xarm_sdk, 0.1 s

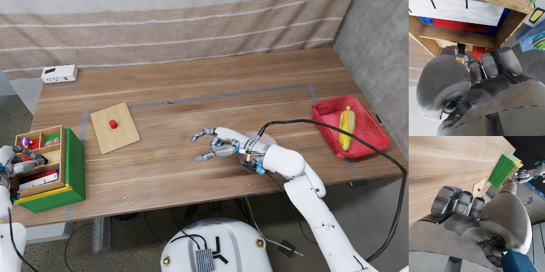R 444 40 175, -12 87 -48, -97 1 26, 69, tips -59 -123 235, -55 -205 235, -20 -142 134, 1 -143 131, 21 -149 124. L 523 538 150, 32 -26 -91, 61 79 -2, 18, tips -62 152 217, -63 179 218, -32 149 122, -11 150 120, 9 156 113. Camera 68 86 850, 53 -10 -84, -18 -98 0
right.set_servo_cartesian([444.3, 40.1, 175.2, 151.5, 56.9, -114.8])
right.set_gripper_position(619)
right.move_thumb(-58.7, -123.3, 234.9)
right.move_index(-55.1, -205.2, 235.5)
right.move_middle(-20.0, -142.5, 134.4)
right.move_ring(1.2, -142.7, 131.1)
right.move_little(20.7, -148.9, 123.7)
left.set_servo_cartesian([523.2, 538.0, 150.2, -179.0, 24.5, 142.8])
left.set_gripper_position(157)
left.move_thumb(-62.4, 151.8, 217.1)
left.move_index(-62.8, 178.9, 218.0)
left.move_middle(-31.7, 149.0, 122.4)
left.move_ring(-10.6, 150.4, 119.7)
left.move_little(9.2, 156.4, 112.7)

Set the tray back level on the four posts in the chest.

right.set_servo_cartesian([444.2, 40.2, 175.1, 151.6, 56.9, -114.7])
right.set_gripper_position(645)
right.move_thumb(-58.7, -123.6, 234.9)
right.move_index(-54.9, -204.6, 235.6)
right.move_ring(1.1, -142.9, 131.0)
left.set_servo_cartesian([520.1, 533.5, 130.1, -180.4, 23.0, 142.3])
left.set_gripper_position(1)
left.move_thumb(-62.5, 151.2, 217.3)
left.move_index(-62.6, 178.3, 217.9)
left.move_little(9.1, 156.5, 112.5)
